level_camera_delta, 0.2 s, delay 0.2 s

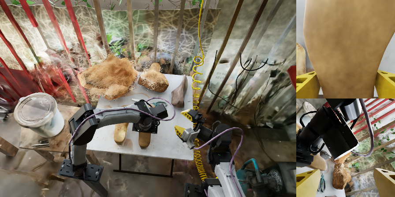R 137 766 411, -82 0 57, 28 -87 41, 73. L -16 947 462, -2 97 23, 99 4 -10, 68. Camera 1028, 0 82 57, 100 0 0

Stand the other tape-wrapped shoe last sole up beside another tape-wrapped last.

R500500500500500500499 L500511500500500500460
